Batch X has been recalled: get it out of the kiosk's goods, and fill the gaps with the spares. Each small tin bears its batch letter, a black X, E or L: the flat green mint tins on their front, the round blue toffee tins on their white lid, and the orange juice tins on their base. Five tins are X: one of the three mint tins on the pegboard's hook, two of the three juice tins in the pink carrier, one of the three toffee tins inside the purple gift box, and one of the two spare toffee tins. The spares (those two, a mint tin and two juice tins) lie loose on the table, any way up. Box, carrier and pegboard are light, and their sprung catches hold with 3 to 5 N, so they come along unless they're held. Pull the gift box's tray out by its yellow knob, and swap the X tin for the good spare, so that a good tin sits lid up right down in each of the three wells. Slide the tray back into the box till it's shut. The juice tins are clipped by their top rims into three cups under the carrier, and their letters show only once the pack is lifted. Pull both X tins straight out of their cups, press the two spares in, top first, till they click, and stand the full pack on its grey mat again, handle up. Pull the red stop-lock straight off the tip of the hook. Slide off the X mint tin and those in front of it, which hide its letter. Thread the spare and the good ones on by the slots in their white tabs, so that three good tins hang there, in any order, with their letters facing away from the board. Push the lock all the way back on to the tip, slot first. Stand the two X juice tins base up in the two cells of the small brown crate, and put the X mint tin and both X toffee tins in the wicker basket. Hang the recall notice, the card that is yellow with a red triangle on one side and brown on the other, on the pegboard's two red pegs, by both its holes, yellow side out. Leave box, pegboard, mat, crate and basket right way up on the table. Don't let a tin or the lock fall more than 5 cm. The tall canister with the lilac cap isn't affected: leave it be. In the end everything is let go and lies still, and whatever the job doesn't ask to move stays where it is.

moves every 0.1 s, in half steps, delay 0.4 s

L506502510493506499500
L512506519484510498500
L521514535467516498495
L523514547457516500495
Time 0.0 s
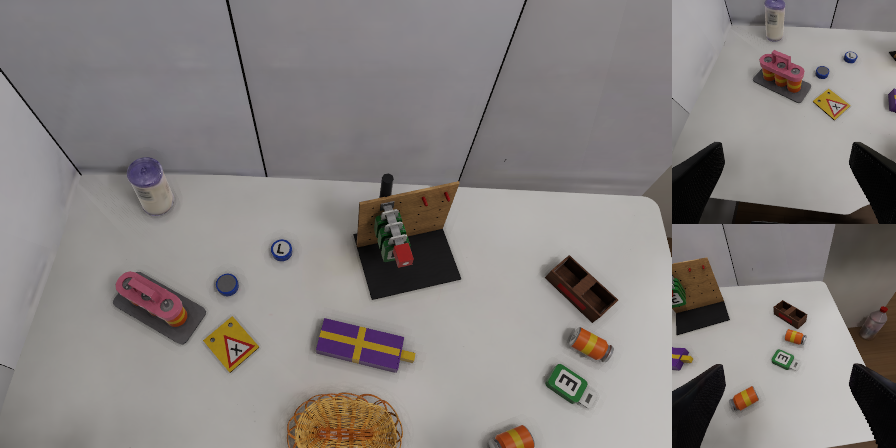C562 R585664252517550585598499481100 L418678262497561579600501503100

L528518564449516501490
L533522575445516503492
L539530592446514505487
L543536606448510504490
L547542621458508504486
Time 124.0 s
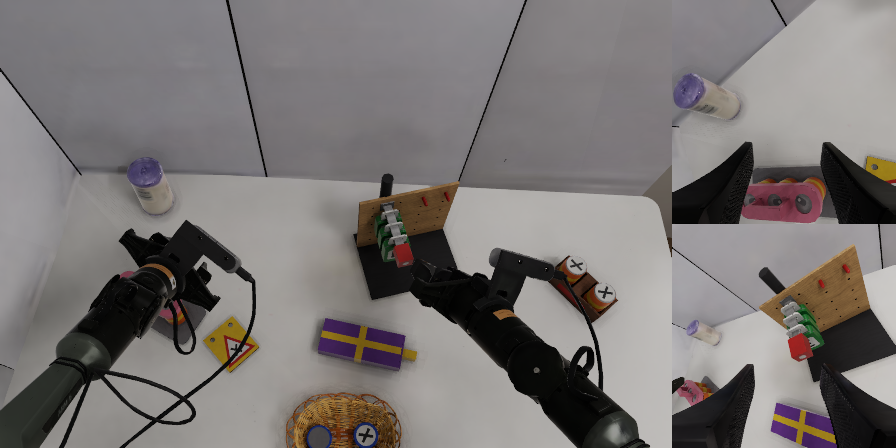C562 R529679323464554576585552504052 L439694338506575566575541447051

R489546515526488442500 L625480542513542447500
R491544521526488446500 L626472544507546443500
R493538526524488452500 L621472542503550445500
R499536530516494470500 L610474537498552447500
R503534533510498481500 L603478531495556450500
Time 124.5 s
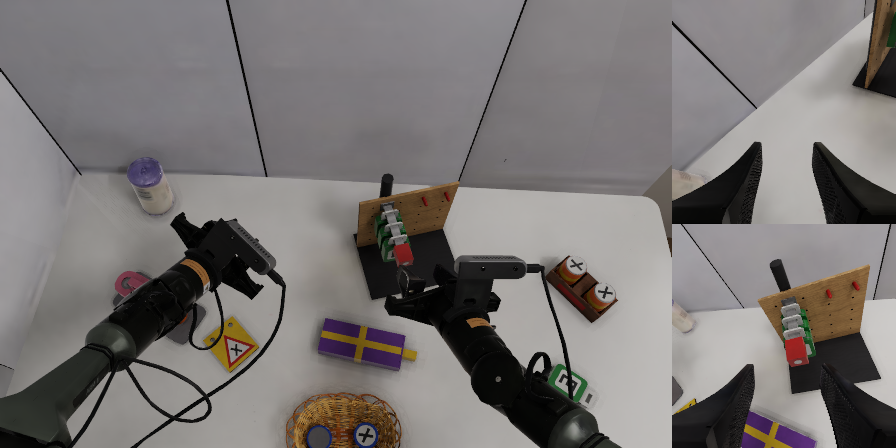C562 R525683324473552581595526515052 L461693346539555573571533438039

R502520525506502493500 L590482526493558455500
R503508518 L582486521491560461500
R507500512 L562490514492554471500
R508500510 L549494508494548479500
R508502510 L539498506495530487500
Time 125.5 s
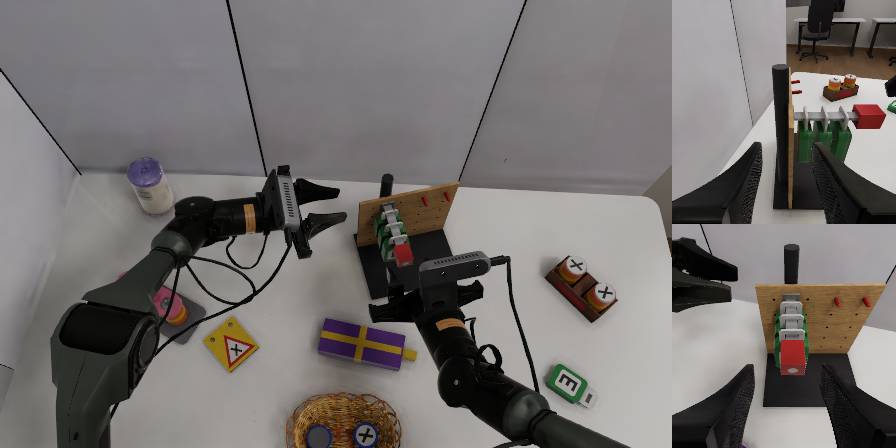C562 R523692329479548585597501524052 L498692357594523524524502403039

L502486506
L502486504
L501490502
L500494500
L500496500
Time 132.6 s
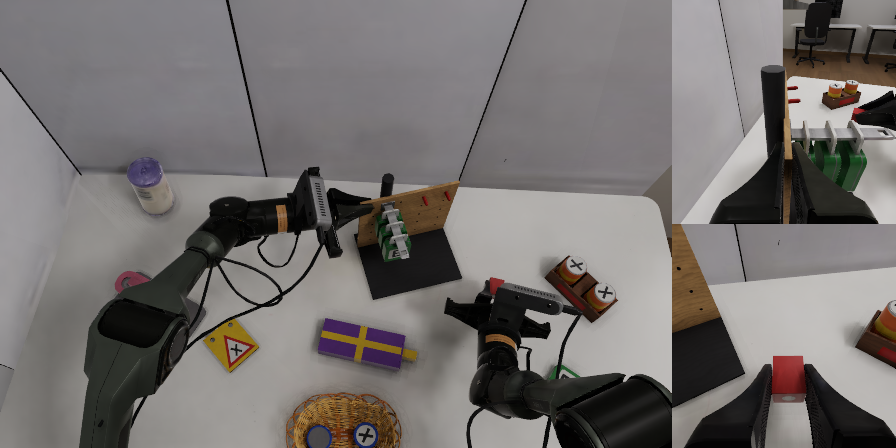C562 R565720332525549583596498472024 L510696359595520522523500403005

R506528504
R502508504
R498506501501500502522
R498506501499500503522
R501508502499500503518
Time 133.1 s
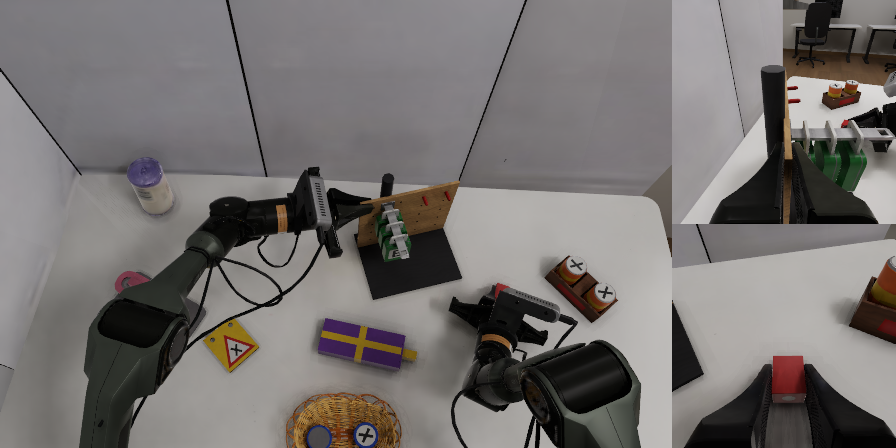C562 R570732333534549580593498462024 L510696359595520522523500403005

R500508500
R498506501
R498506501
R498506501
R498506501
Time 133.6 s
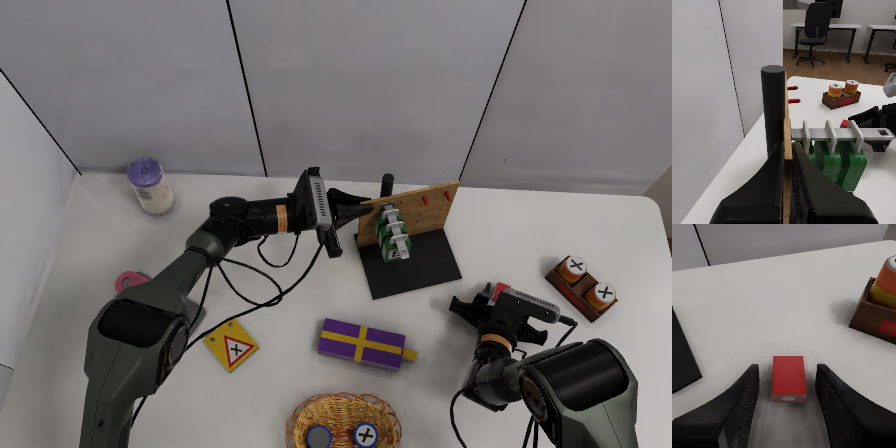C562 R571732334534548581592499462044 L510696359595520522523500403005

R498506501
R498506501
R498504501
hold
hold
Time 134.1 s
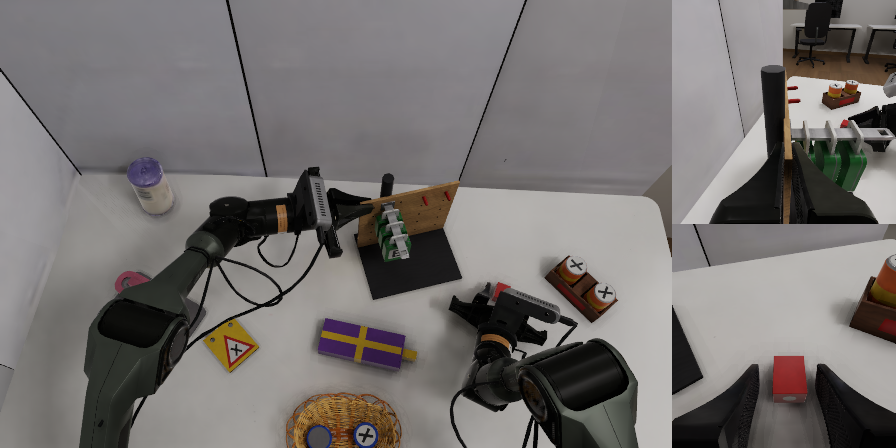C562 R570732334534548581592500462044 L510696359595520522523500403005

R488488486500498500500
R476474473497496499500
R475458459
R480448450
R470440454502490499500
R458436461508478499500
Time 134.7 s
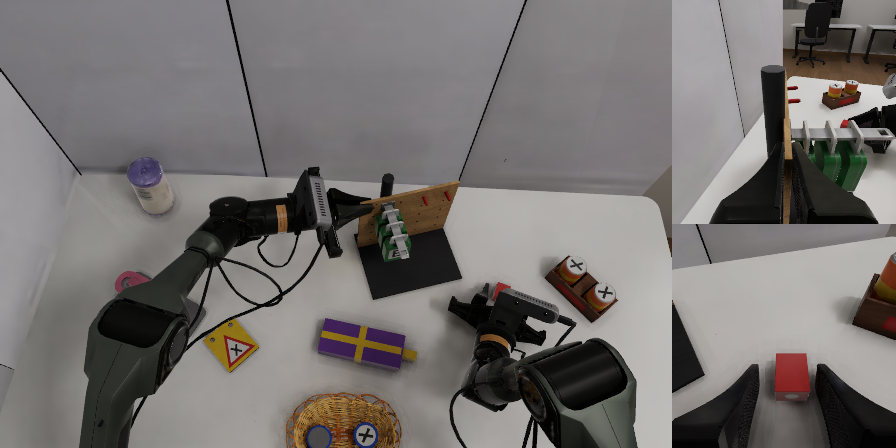C562 R569732333533549581593500463044 L510696359595520522523500403005

R427436475510466498512
R400438487512458497512
R376436503514454497514
R367438513516452496508
R364444527516452496500
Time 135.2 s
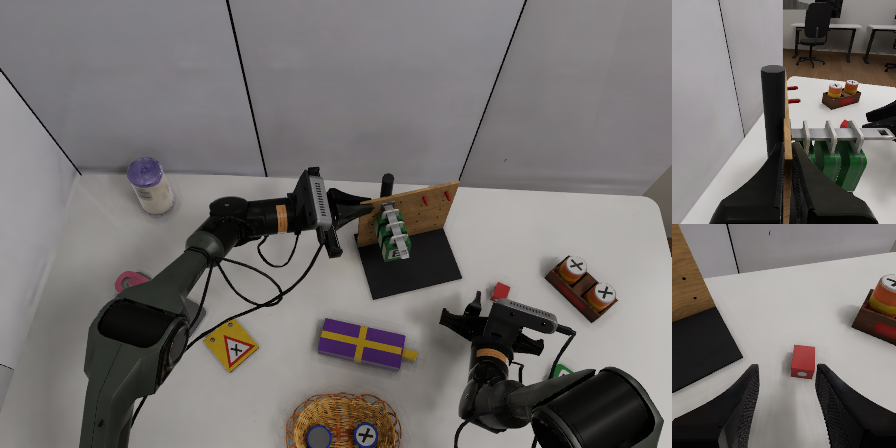C562 R562722326526548584596501471047 L510696359595520522523500403005

R362446539516450498500
R388456550514454497500
R417470555512460497500
R449486551507474495500
R476496548503488497500
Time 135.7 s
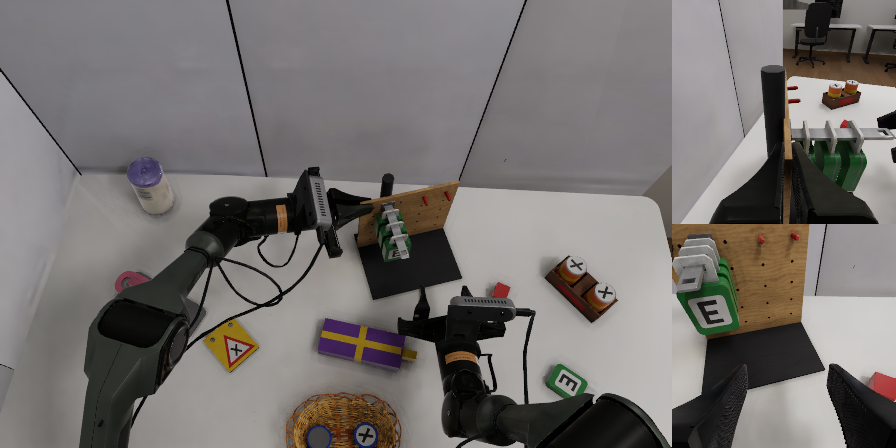C562 R537711329498540592600501502063 L510696359595520522523500403005

R492500529
R500500515
R502500506
R503498503
R503498503
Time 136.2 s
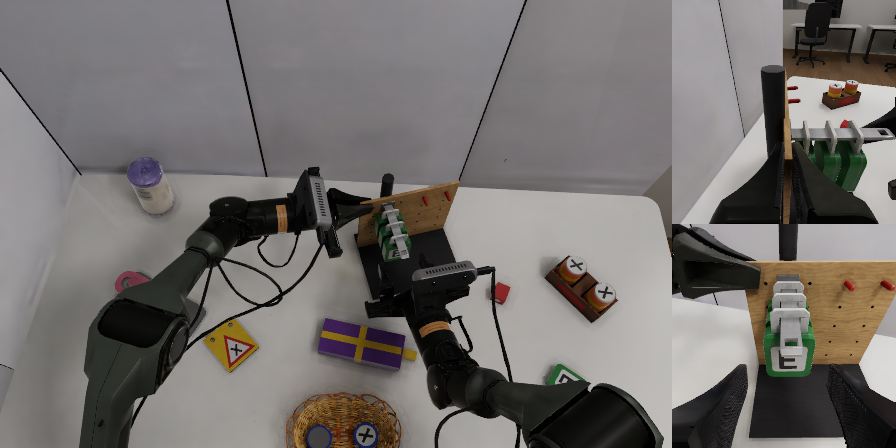C562 R522706339478534591597500523063 L510696359595520522523500403005

R503498503
hold
hold
hold
hold
R496498512
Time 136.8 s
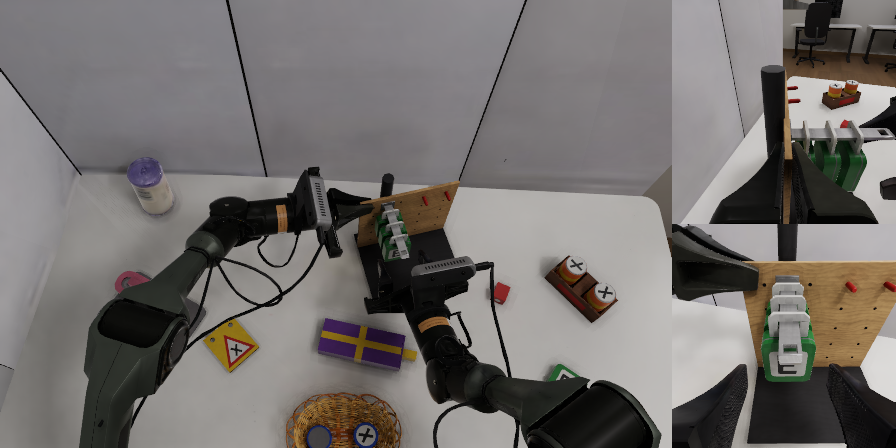C562 R522707340478535591597500523063 L510696359595520522523500403005

R495498524
R493498531
R494500528
R496502517
R499502507
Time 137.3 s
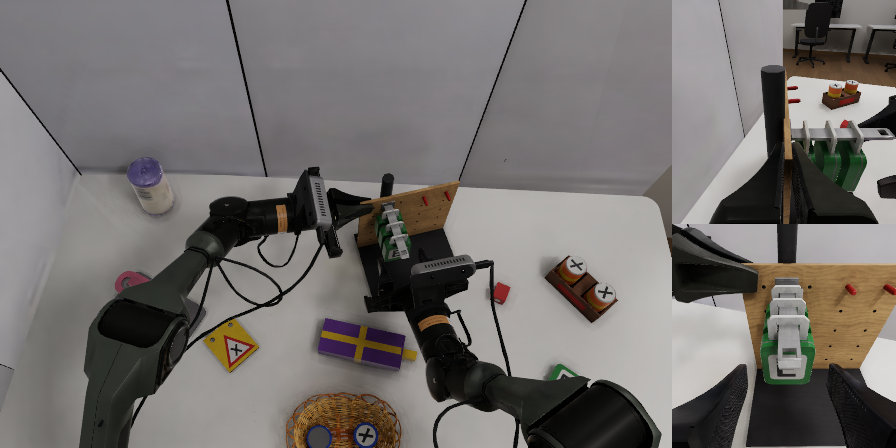C562 R522706341478534591597499523063 L510696359595520522523500403005

R499504503500500500460
R500504500500500500460
R500502500500500500460
R500500500500500500460
R500502500500500500460
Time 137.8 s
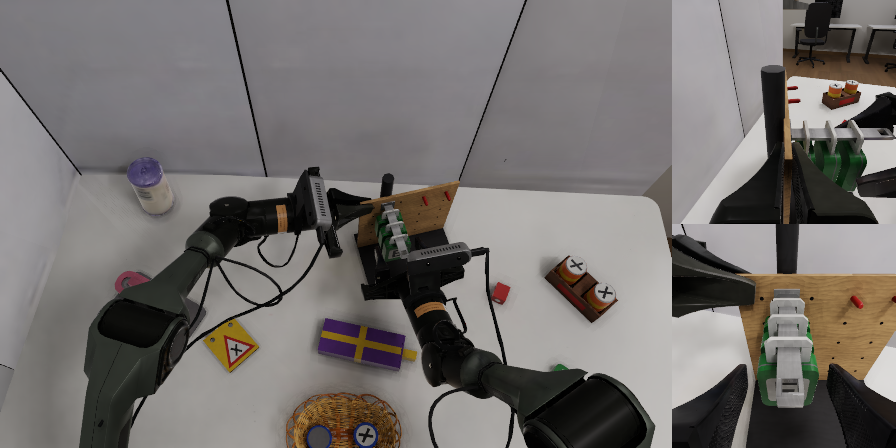C562 R521706345478534591597499523056 L510696359595520522523500403005

R500502500500500500460
hold
hold
hold
hold
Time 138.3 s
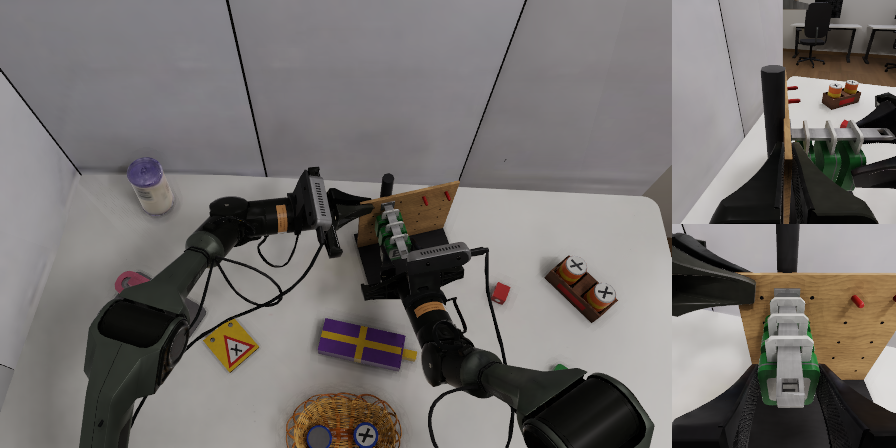C562 R521706345478534591597499523044 L510696359595520522523500403005

R498492486502500504490
R497482471504500505490
R504484446
R512486428
R516494433501502502490
R515500442499500498490
R512500465
R508492482
R504484494503502503490
R503482497504502505490
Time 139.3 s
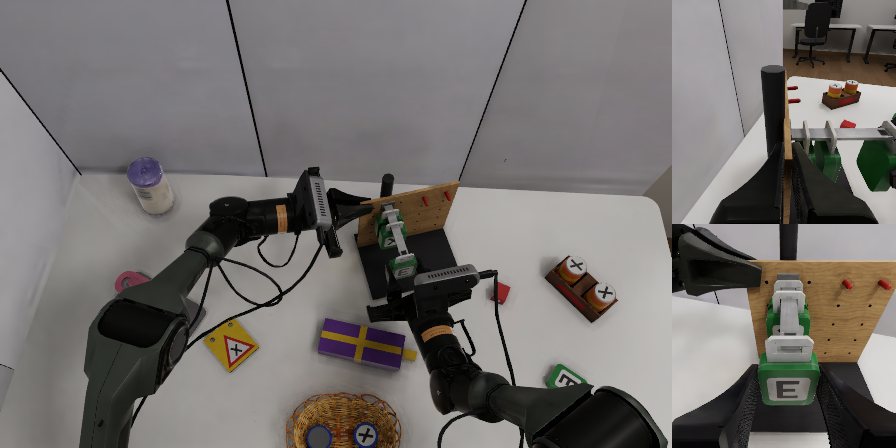C562 R523707335478534591597499524044 L510696359595520522523500403005

R503482497504502505490
R503484497504502505490
R501486497
R499492498
hold
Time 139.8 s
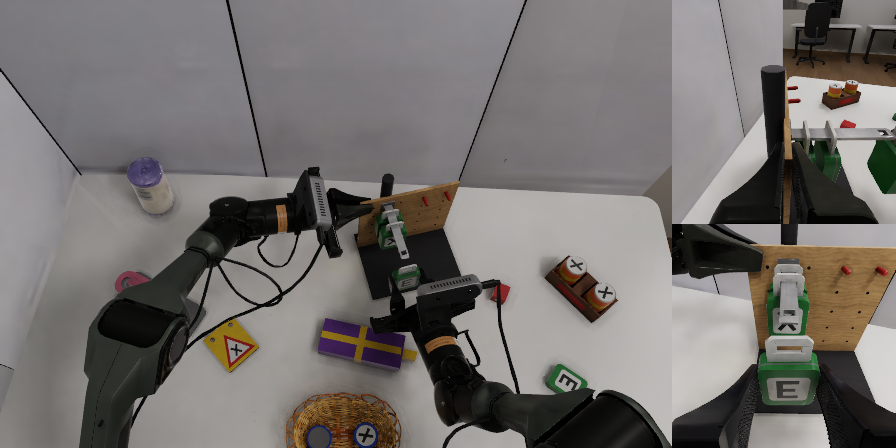C562 R524708332478536591597498525044 L510696359595520522523500403005

hold
hold
hold
R508502488500504500490
R515502474500508500490
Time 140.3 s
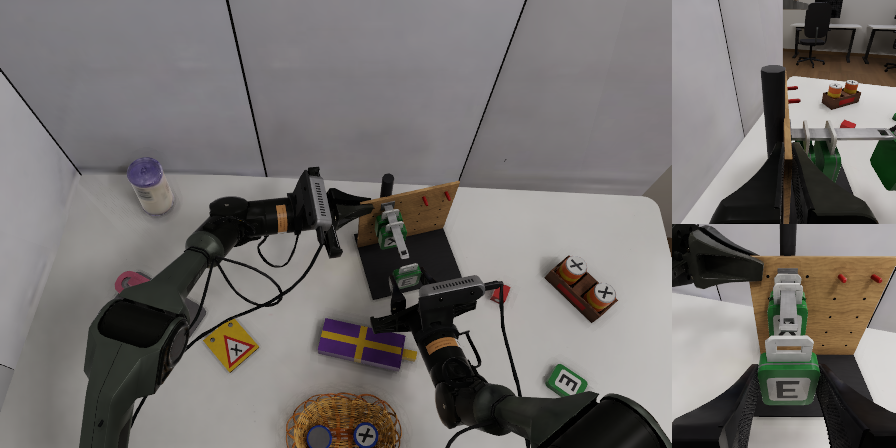C562 R524706332477534591597499524044 L510696359595520522523500403005

R549512487499520498490
R579522504498532496490
R607522534498538496490
R627524557498544496490
R634532571495544498490
R631534578496542500490
R628540582496540500490
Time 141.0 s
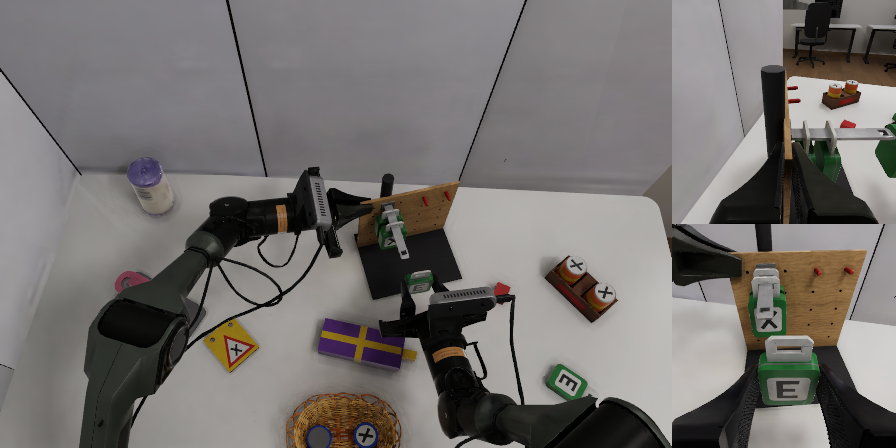C562 R531707330487534593599500513044 L510696359595520522523500403005

R623548580494540500490
R607552571496538500490
R591552560497536499490
R550560538497526499490
R517568521498516501490
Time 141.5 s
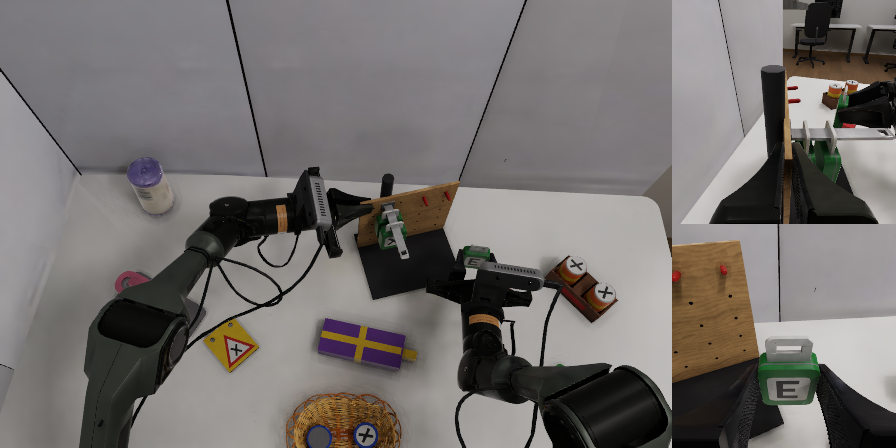C562 R557712344516534593598500483044 L510696359595520522523500403005

R505562511500508500490
R503554507
R502528506
R500506504
R497506503500498500522
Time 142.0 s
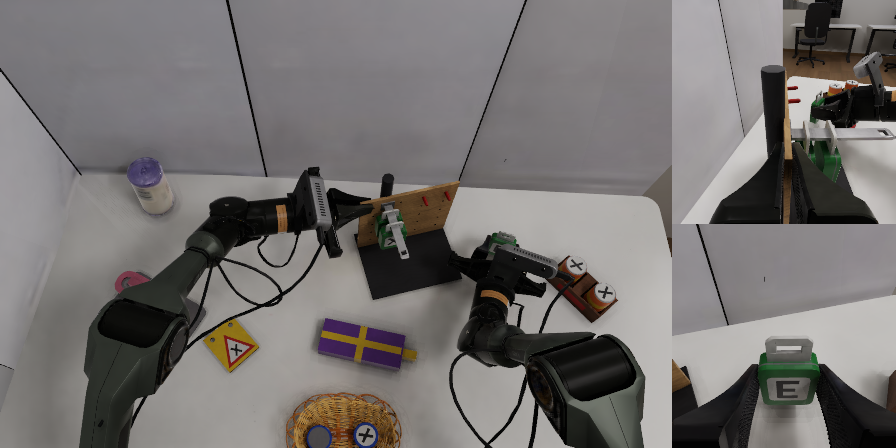C562 R571723353535535587593499463044 L510696359595520522523500403005

R497506503500498500522
R497506503498498501519
R497508503
R495508504
R495508504
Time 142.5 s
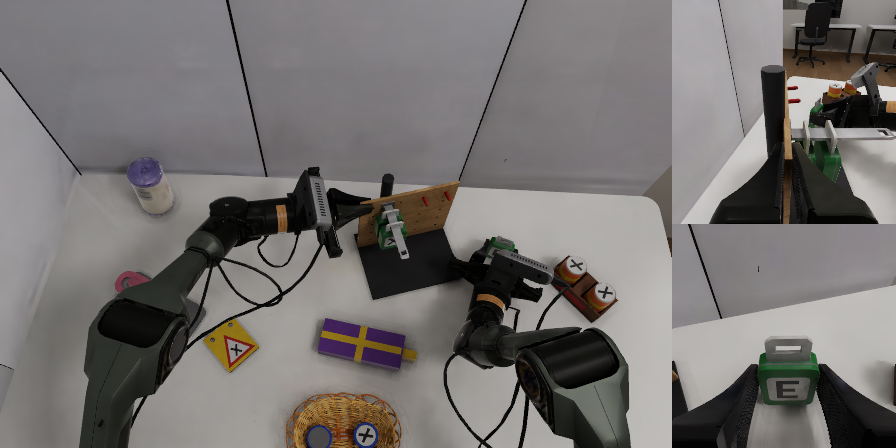C562 R572726353537534586592500461053 L510696359595520522523500403005

R497508503
R497508503
R496508502
R498506501
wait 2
R486486486500498500500
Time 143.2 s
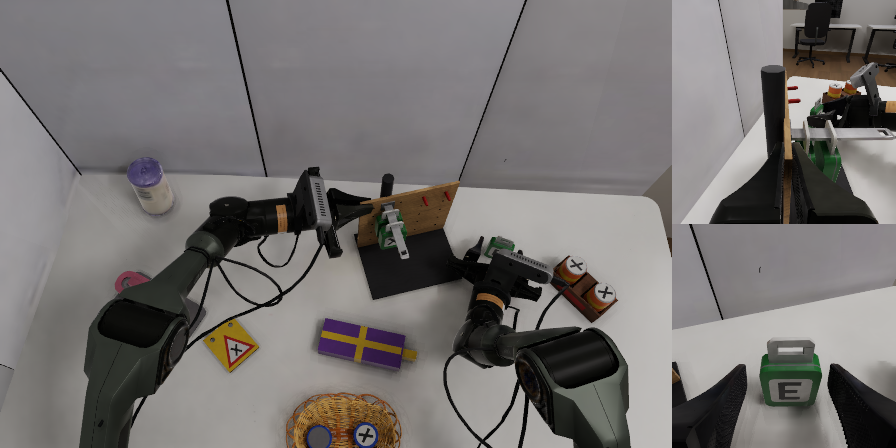C562 R571726353536534587592501461064 L510696359595520522523500403005

R473472472
R472456457499498498500
R476446447
R489454451494494511500
R496464458486486523500
R481470463476474536500
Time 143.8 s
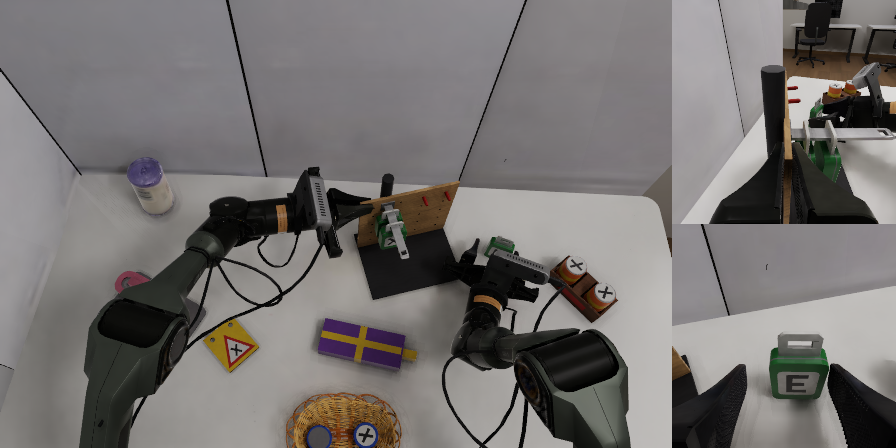C562 R568725352534535587593500464064 L510696359595520522523500403005

R469472465469466541500
R452468468463460537500
R442466469459456532500
R433468467455452516500
R426466467454450504500
